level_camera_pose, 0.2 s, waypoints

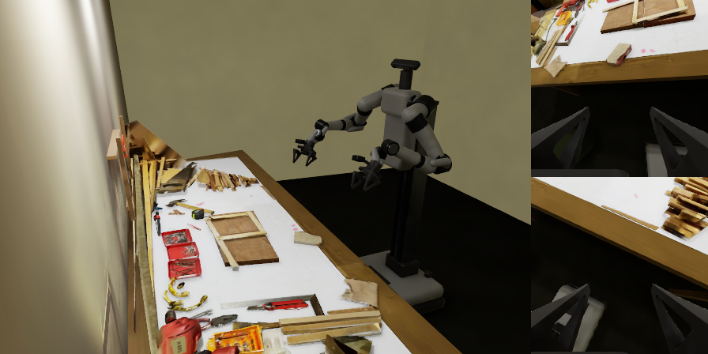R 199 700 2158, -45 76 -47, -73 0 69, 89. L 410 641 1628, -61 66 -44, -38 25 89, 89. Base. Camera 821, 0 34 94, 100 0 0
R550675790455576453427500569089 L602660657439566456462525589089 B500500500

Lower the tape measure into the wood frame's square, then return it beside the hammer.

R550675790455576453428500569089 B510502500
